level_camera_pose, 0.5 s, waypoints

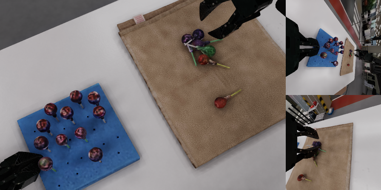R 148 694 490, -47 88 7, 49 33 -81, 33. L -215 718 176, 51 62 59, 74 3 -67, 0. Camera 745, 0 91 41, 100 0 0
R537674373453588507549533419033 L446680294551562559574503433000

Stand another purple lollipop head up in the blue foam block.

R535677372454589507549532419033 L446684292551564557574501433000
